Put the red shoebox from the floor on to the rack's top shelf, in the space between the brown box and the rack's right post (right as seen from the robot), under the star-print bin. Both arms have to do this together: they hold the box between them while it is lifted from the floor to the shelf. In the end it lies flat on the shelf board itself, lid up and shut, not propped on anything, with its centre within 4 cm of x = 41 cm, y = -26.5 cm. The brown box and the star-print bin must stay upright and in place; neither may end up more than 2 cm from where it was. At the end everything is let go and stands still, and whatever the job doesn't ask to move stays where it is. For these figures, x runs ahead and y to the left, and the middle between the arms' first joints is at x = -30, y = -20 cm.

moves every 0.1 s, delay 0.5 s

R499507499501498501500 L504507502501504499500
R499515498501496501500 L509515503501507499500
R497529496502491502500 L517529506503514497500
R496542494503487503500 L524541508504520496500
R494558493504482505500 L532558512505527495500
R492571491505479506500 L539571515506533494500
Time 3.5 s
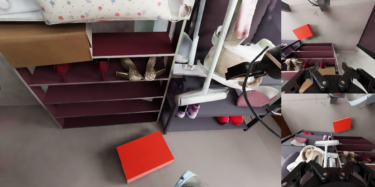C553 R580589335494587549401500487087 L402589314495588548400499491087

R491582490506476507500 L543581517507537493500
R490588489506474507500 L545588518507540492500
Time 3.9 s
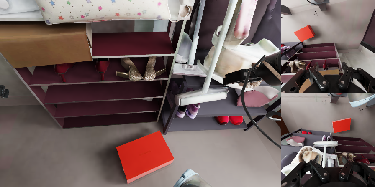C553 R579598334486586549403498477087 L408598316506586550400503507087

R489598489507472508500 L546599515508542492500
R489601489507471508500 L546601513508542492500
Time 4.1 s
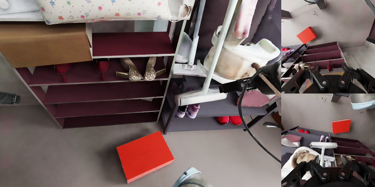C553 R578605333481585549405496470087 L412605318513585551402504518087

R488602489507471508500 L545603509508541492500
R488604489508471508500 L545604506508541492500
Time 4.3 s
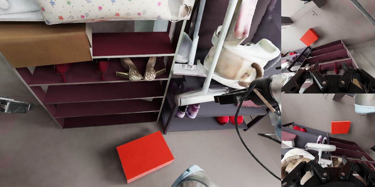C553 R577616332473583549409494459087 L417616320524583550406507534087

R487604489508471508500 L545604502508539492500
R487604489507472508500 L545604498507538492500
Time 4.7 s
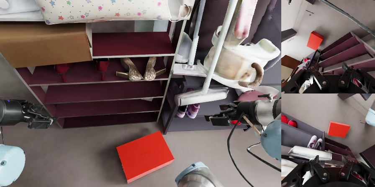C553 R575640329456578545422492438087 L429640325546578542425510565087

R487603490506473508500 L548603481506534493500
R486602490506473508500 L548602476506532493500
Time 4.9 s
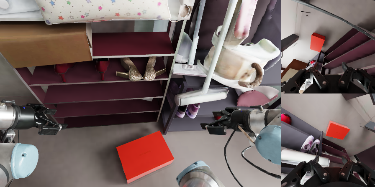C553 R573656328447575540433491427087 L436656326557574534440509580087

R487600491506474507500 L549600469505529494500
R487599491506475507500 L549598463505527494500
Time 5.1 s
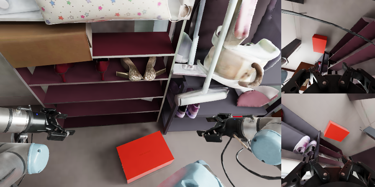C553 R572665327442572537439491421087 L439666326563572529450509586087

R488596492506477507500 L550595457505525495500
R489594494506478506500 L550593452504523495500
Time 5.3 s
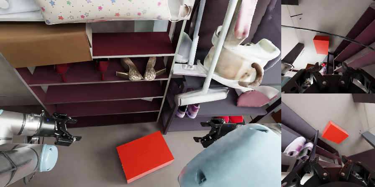C553 R571678326435569532449492414087 L445678324569570521464508593087

R489591494505479506500 L550589446504521496500
R490588495505480505500 L550587442503519496500
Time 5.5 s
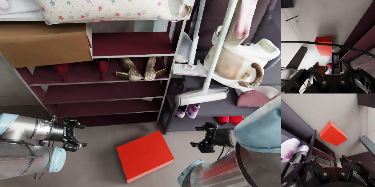C553 R570690325430566526459492409087 L451690321573567513477507597087

R490585495504481505500 L551583437503516497500
R491582496504483504500 L551580433503514497500
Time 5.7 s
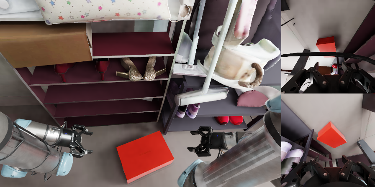C553 R568702324426564520469493405087 L457702317575566506488505599087

R492573497503485504500 L546571436502510498500
R493564497503488503500 L541562439502508498500
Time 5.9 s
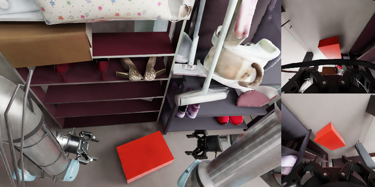C553 R567713324422561514478495403087 L463713311577564500497504600087

R494551498502491503500 L533549449501505499500
R496540498502493502500 L526538458501504499500
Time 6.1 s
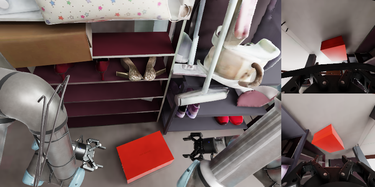C553 R566723323420559509486496401087 L469724305578563495505502600087

R497526499501496501500 L517525472
R498516500 L510515483
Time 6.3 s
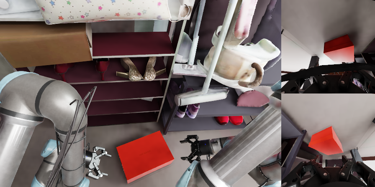C553 R565733323419558504493498400087 L476733297578562491511501599087

R499509500 L505508491
R500505500 L503504496
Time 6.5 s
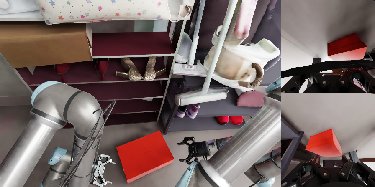C553 R564740322418557501498499400087 L480740290578562489514500599087

R500503500 L502502498
hold
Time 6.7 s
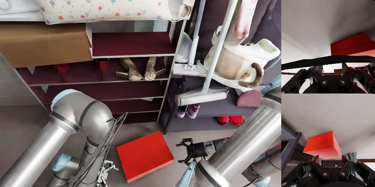C553 R564744322417556499501499400087 L483745285578562488515500599087

hold
hold
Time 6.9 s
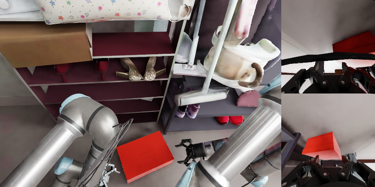C553 R564746322417556499501500400087 L484746283578561488516500599087

hold
R499511500 L499512500
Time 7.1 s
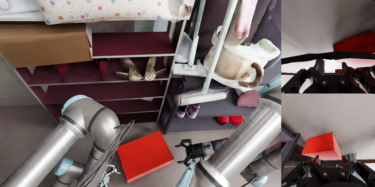C553 R563746322417556498502500400087 L485746283578561488516500599087

R498522500 L499523500
R496540499500499500500 L499541500499499500500
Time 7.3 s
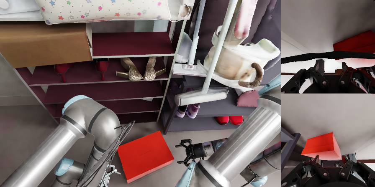C553 R563746322417556498502500400087 L485747283578561488516500599087

R495555499 L500555501
R494562498 L502562502
R492565497 L504565502
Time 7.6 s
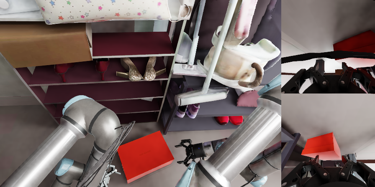C553 R563747322417556498502500400087 L485747283578561488516500599087

R489554496 L509555503
R486543494 L512544505
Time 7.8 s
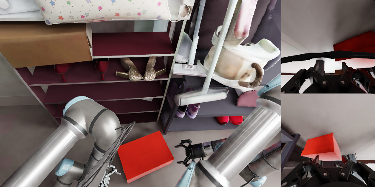C553 R563751322417556498502500400087 L485752283578561488516500599087

R485528494 L514529505
R485517494 L514517506
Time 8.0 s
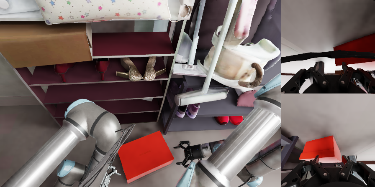C553 R563757322417556498502500400087 L485757283578561488515500599087

R487509495 L512509505
R490504496 L509504504
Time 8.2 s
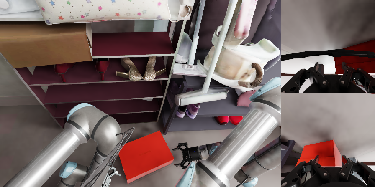C553 R562764321417556498503500400087 L485765283578561488515500599087

R493501497 L506502503
R495499498 L503501502
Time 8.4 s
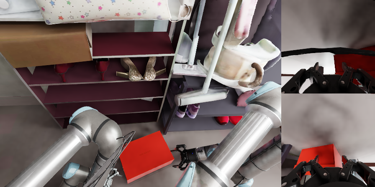C553 R560769321417556498503500400087 L487770284578561488515500599087

R497499499 L502500501
R498499499
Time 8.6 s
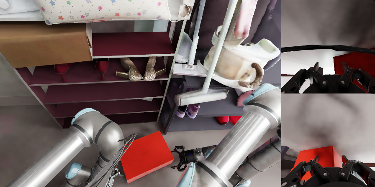C553 R558771320417556498503500400087 L489771285578561488515500599087

hold
hold
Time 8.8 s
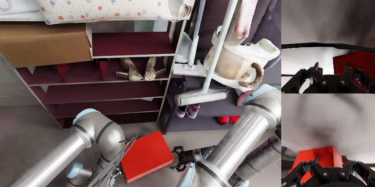C553 R557772320417556498503500400087 L490772285578561488515500599087

hold
hold
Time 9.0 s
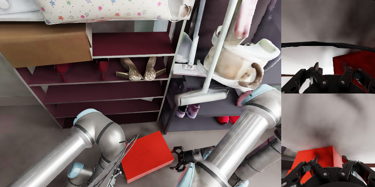C553 R557772320417556498503500400087 L490772285578561488515501599087

R499499499 L502499502
L502499502
L502499501
R499500500 L502500501
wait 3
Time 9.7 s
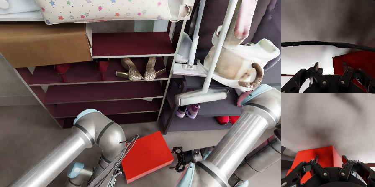C553 R557772319417556498502500400087 L490772285578561488515501599087

R499500499
R499500498
R499500498
R498500498
R498500498
R498500498
R499500499
R498500498
R497500498 L502500502
R497500498 L503500502
R496500497 L503500502
R495497496 L503498503
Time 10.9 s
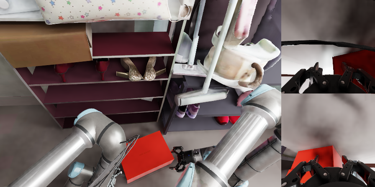C553 R557772320417556498502500400088 L491772285578561488515501599087

R495495495500500501500 L502495504
R494490494500502501500 L500490506
R493485493500503501500 L498485508
R491477492500505501500 L495476511502500500500
R490470491500507501500 L493469513
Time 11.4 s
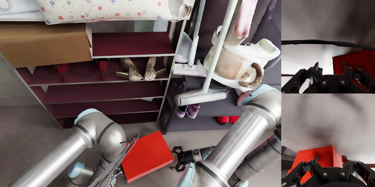C553 R557772320418557499502500400088 L491772285578561488515501599087

R488460490500509502500 L489460517
R486453489500511502500 L487452520503499500500
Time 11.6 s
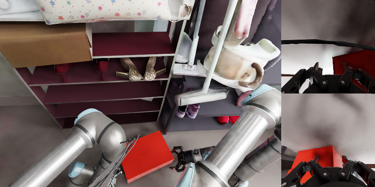C553 R557771320418557499502501400088 L491772285578562487515502599087

R484443490500511502500 L484443525503498500500
R482436491500512502500 L483435528503496499500
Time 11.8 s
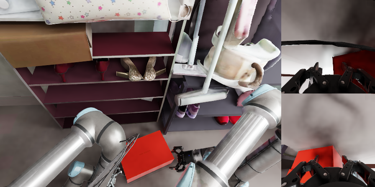C553 R556769320418557501500501400088 L490770286577562488515502599087

R480431495501509502500 L482430530503494499500
R478429499501507502500 L481427531503492499500
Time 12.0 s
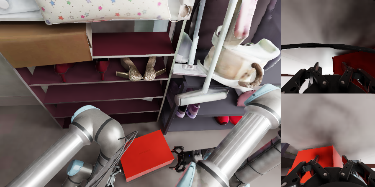C553 R555765319418557505495502400088 L488765288577563488514501599087

R478433503501503502500 L482431529503491499500
R479437505501500501500 L483436527503490499500
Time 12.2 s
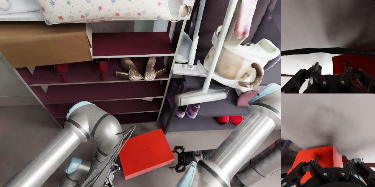C553 R555760318418556508492502400088 L487761290577563489514501599087

R481448506 L486447522503491500500
R483457506501497501500 L489457518502492500500
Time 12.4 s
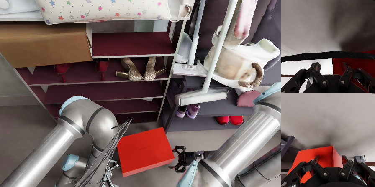C553 R552750318418556514486503401088 L484751295577563492511499599087

R488470503500497501500 L493470512502495500500
R491481501 L496481507501497499500
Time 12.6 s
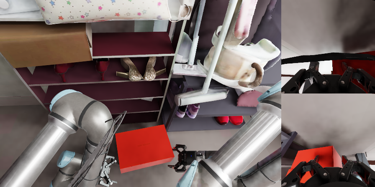C553 R551744318418555516484504401088 L483744297578563495508498600087

R493489499 L499489504
R495494498 L500494502
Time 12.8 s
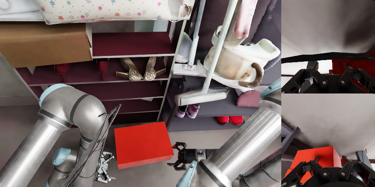C553 R549737319418555516484504401088 L480737301578563499504497600087

R496497498 L501496501
R496498497 L501497500
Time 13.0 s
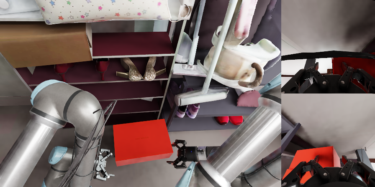C553 R547732320418555515485505401088 L479732303578563502501496600087

R496499497 L501498500
R496499497 L501498500
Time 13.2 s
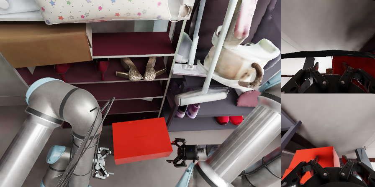C553 R547730321418555515485505401088 L479731303578563503499496600087

R496499497 L502498500
R497499497 L502498500
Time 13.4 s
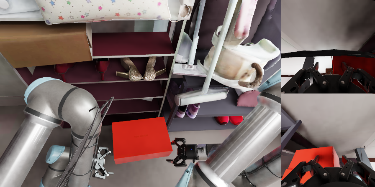C553 R547730321418555515486505401088 L478730304578563503499496600087

R497499497 L502498500
R497499497 L502498500
